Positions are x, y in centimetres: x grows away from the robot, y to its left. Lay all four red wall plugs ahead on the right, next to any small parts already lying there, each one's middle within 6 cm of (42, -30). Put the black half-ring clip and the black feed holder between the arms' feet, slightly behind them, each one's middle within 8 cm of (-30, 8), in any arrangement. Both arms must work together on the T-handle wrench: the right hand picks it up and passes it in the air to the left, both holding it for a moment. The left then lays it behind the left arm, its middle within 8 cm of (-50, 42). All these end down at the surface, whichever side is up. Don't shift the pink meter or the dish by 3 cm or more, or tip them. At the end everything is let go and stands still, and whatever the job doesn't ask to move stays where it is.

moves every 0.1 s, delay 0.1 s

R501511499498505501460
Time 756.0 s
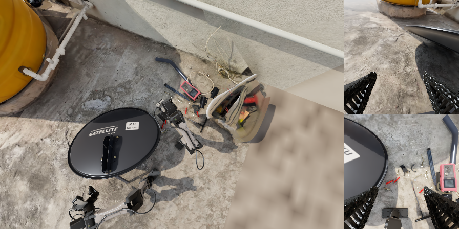C580 R485753300465588532570502571094 L352753159441555559569495573094

R502522498496509502460
R504532497495514503460
R504531497497517505471
R502529498499519507481
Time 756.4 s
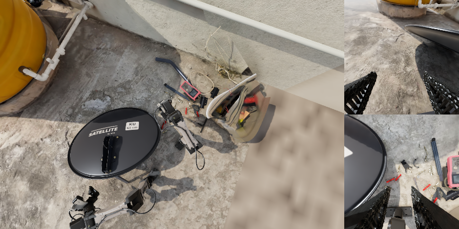C580 R487764298469591527575506566037 L352753159441555559569495573094

R501530500500521507495
R501531502500521507500
R502531504499522507500
R502530504500522507500
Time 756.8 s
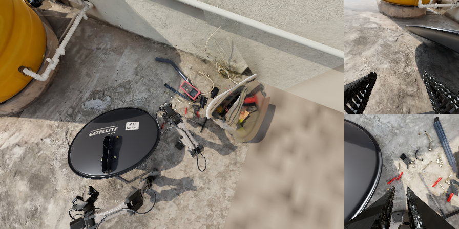C580 R488777295471592527585512550026 L352753159441555559569495573094

R503530504500522507500
R503531502500522507500
R504530502500522507500
R503531502499522507500
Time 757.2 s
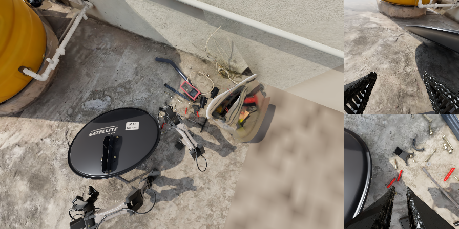C580 R490791293473593526593518531026 L352753159441555559569495573094

R503531502500522507500
R499532504500520506500
R496529505502517505500
R492524508503513505500
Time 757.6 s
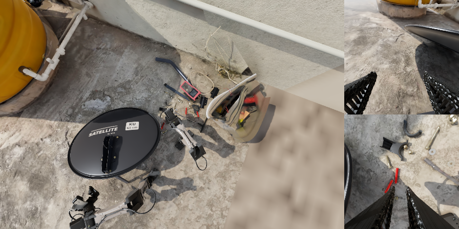C580 R492804291476593526597522512026 L352753159441555559569495573094

R493518509503511504500
R492515509503508503500
R491512509503505501500
R491511507503504501500
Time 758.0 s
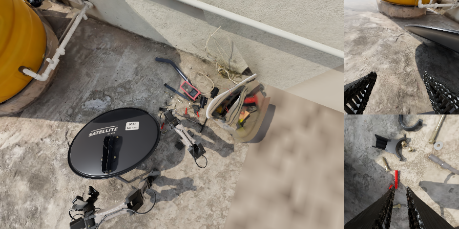C580 R490811291475593528597525504026 L352753159441555559569495573094

R494506507503503500500
R497506506503503500500
R497505505503503500500
R497508504502502499500
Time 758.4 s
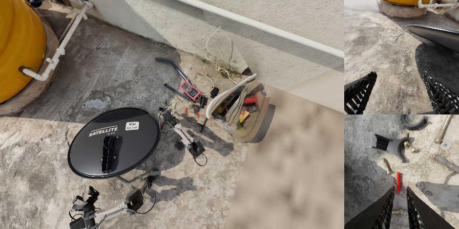C580 R487814292474592529597526503026 L352753159441555559569495573094

R498506503
R498506504
R498506504502502499500
R499506503
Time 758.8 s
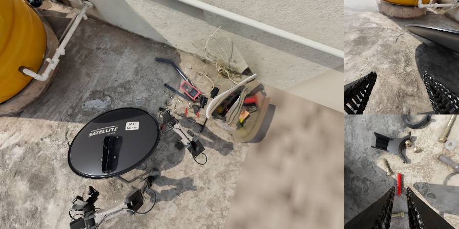C580 R486816293474592529597526503026 L352753159441555559569495573094

R500504503
R501501503
R501501503
R502501502
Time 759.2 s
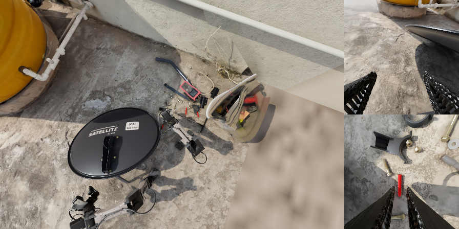C580 R486817293474592529596526503026 L352753159441555559569495573094

R502501502
R502501502
R502501501
R502501501
R502501501
R502501501
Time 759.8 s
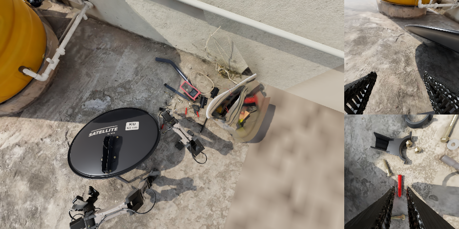C580 R486817293474592530597526503026 L352753159441555559569495573094

R502501501
R502501501
R498507500
R495512499
R494513498
R495511499
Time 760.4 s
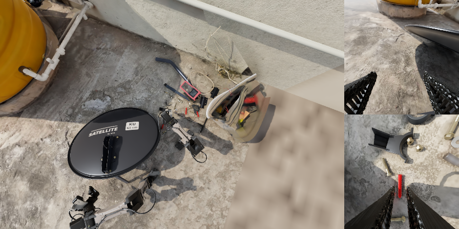C580 R485819292475592529597525503026 L352753159441555559569495573094

R496508501
R498508501
R499509501
R499507501
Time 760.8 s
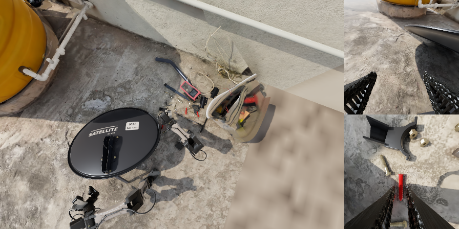C580 R484822291475592529597525503026 L352753159441555559569495573094

R499507501
R498506501
R499505501
R500503501
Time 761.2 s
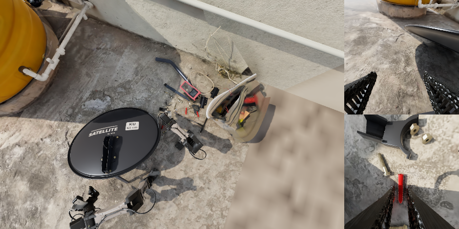C580 R483824291475592530597525503026 L352753159441555559569495573094

R501502501
R502502501
R503502501
R502502501
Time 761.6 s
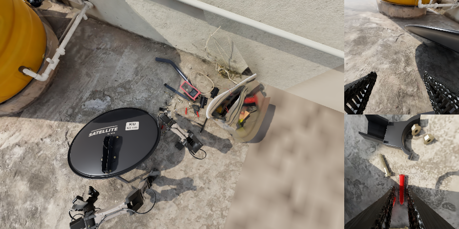C580 R482824291474592530597526503026 L352753159441555559569495573094

R503502500
R503502500
R503502500
R503502500
R503502500
R503502500
R503502500
R502502499
R502502499500500499474
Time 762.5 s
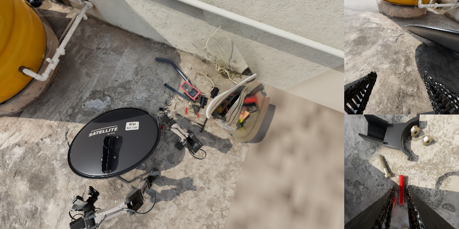C580 R483824291475592531597526503026 L352753159441555559569495573094

R502502499499500499474
R500501500500499500491
R500501499499499500491
R500501499499499500491
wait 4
R502490502
R505480505
R505464514500497500491
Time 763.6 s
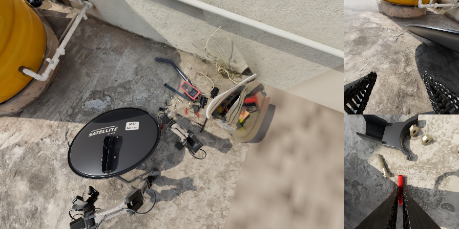C580 R483825291476592531597525502009 L352753159441555559569495573094

R501448523502494502491
R495441530504489504491
R494445529503486504491
R490453531503483502491
